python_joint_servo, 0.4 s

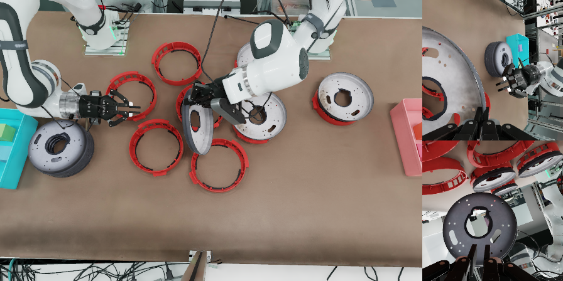R joints 30 16 -28 -128 90 93 60, 504 -233 273, -2 99 -16, -92 5 39, 13. L joints -19 20 -22 -100 -59 140 6, 516 -46 359, -1 -81 -59, -9 -59 81, 5. Camera 881 24 1056, -33 0 -95, -1 100 0
right.servo_j([0.525, 0.284, -0.487, -2.239, 1.576, 1.625, 1.043])
right.gripper.move(0.013)
left.servo_j([-0.336, 0.342, -0.387, -1.750, -1.023, 2.448, 0.100])
left.gripper.move(0.005)

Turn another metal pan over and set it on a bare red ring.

right.servo_j([0.497, 0.081, -0.597, -2.211, 1.064, 1.877, 0.859])
right.gripper.move(0.014)
left.servo_j([-0.577, 0.411, -0.191, -1.670, -0.277, 2.457, -0.173])
left.gripper.move(0.000)
